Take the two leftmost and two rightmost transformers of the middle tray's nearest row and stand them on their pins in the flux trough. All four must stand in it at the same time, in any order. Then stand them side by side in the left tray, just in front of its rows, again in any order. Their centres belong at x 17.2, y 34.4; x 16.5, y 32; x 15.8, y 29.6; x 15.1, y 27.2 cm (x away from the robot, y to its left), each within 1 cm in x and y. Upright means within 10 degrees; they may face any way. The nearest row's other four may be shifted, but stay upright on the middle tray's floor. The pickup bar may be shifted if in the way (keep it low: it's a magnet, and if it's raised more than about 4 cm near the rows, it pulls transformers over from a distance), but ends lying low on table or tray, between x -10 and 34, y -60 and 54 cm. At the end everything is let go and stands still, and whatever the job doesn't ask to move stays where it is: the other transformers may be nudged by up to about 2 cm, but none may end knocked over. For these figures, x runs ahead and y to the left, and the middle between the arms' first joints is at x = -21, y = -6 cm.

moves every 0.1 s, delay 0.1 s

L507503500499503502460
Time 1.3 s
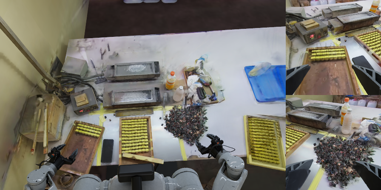C561 R590773321465557575591501542079e568751212 L390775312528560575594500465079e420747201

L513505499498506503460
L530511498496515506464
L542517497493521509483
L554521497492526511494
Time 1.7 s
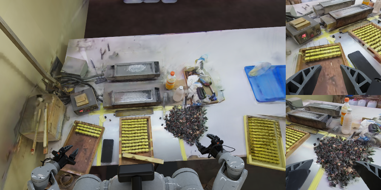C561 R590773321465557575591501542079e568751212 L400780312535567566586505449030e415744201

L561523496491529512500e462479508
L564524495490530512500e455479518
L563525493490531513500
L563524494491531513500
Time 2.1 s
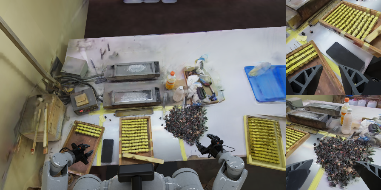C561 R590773321465557575591501542079e568751212 L424790311543582538555509417029e398737210

L562522495491530513500
L556520495491530512500
L548519496491531512500
L542523498494521509500
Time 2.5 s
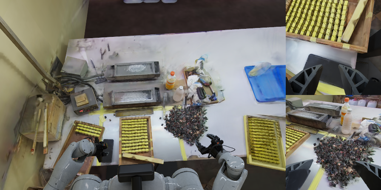C561 R590773321465557575591501542079e568751212 L446798310537592508515502401029e384736234

L542527500497513506500e515525549
L536524498498507502500
L524521499
L515515499
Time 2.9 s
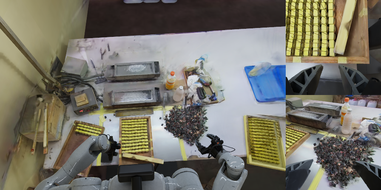C561 R590773321465557575591501542079e568751212 L459807311532595502504500400029e386742249

L510511499
L505506500
L503504500
L501502501
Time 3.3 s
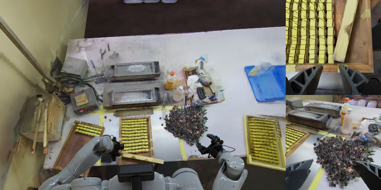C561 R590773321465557575591501542079e568751212 L462811311532595501503500400029e389745251

hold
hold
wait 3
L508501497500502499514
L515501494500505497514
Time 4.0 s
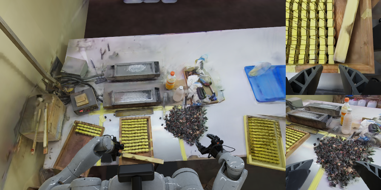C561 R590773321465557575591501542079e568751212 L463811311533594501503500400035e390746252

L531501486499510494508
L543501480499514493500
L542503479499514493500
L534505483499512494500
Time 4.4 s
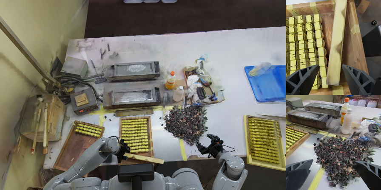C561 R590773321465557575591501542079e568751212 L479812305541591494485500401042e394750254

L518511491499507497500e506504509
L507514496e502501506
L500513499
L500510499
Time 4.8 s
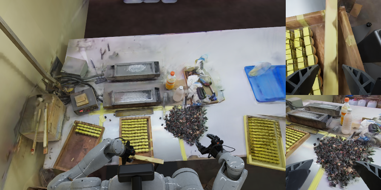C561 R590773321465557575591501542079e568751212 L484816303543590491480500402042e396752256

L500505499500500500472
L500501498499500500472
L500500498499500500484
L500500498500500500488
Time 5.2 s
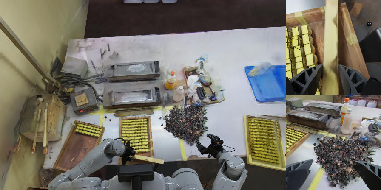C561 R590773321465557575591501542079e568751212 L484818303543590491480500402028e397752256

L500496499500500502488
L500493499501500505488e498496511
L501493499501501504490e498496512
L501494499501501503490
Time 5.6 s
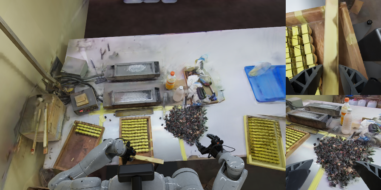C561 R590773321465557575591501542079e568751212 L483816303539592492480500402028e396752258

L500496500
L502497500
L501498499
L501499499
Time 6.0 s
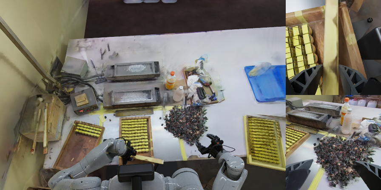C561 R590773321465557575591501542079e568751212 L483816303537593492480500402028e396752259

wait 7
L499498497500499500490
L498498495500497500490
L495499494500494500490
L492499492500491500490
L489500487500489500490
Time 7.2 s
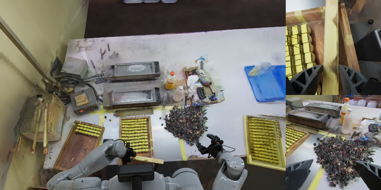C561 R590773321465557575591501542079e568751212 L482815301537593495486500401028e395751256

L488500484500487500490
L491500486500489500490
L494500490500492500490
L496503494500496499490
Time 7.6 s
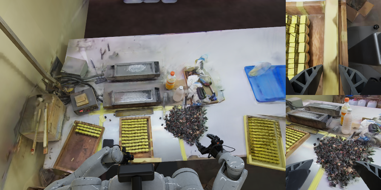C561 R590773321465557575591501542079e568751212 L479815295538592502503500400028e392749246

L497505497e503502486
L497504499500499500514e504504489
L499503500499499500512
L499502500499500500508
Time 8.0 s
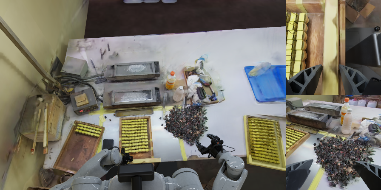C561 R590773321465557575591501542079e568751212 L478816294539592502504500400034e392749242

L498501501
L498502501
L498502501e502502496
L498501501
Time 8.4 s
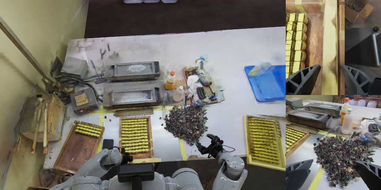C561 R590773321465557575591501542079e568751212 L478816294539592501503500400038e393749242

L498501501
L498502501
L499502500
L499502500
L499501500
L498501500
L498502500
L498502501
L498501501
L498501501
L498495501
L498489501
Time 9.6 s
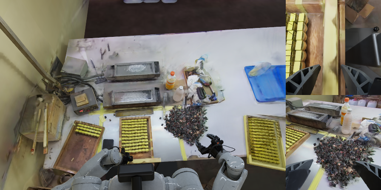C561 R590773321465557575591501542079e568751212 L478815294539592501504500400038e393749242

L495486508501499502490
L491486514501500503490
L481494527501500504495
L473501538501500504500e500500514
